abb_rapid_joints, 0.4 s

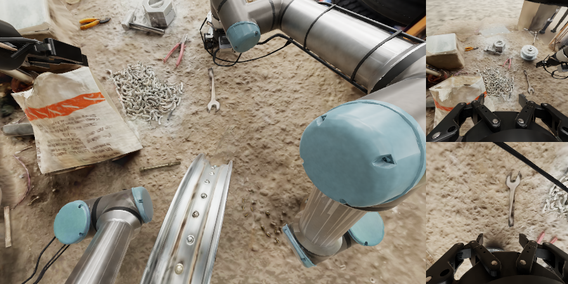R joints 113 -59 77 -120 -97 19, 646 -37 168, 24 -3 -97, -5 100 -5, 87. L joints -76 -53 -112 -76 83 -168, 372 336 426, 50 -1 -87, 1 -100 1, 88. Camera 91 -7 734, 27 3 -96, 0 -100 -3
T_ROB_R: MoveAbsJ [112.8,-59.1,77.3,-120.2,-97.4,19.0], vmax, fine, tool0;
T_ROB_R: g_MoveTo 87.0;
T_ROB_L: MoveAbsJ [-76.2,-53.5,-112.0,-75.7,82.9,-168.5], vmax, fine, tool0;
T_ROB_L: g_MoveTo 87.6;

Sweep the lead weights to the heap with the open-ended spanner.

T_ROB_R: MoveAbsJ [112.8,-59.4,77.4,-120.1,-97.4,19.0], vmax, fine, tool0;
T_ROB_R: g_MoveTo 87.4;
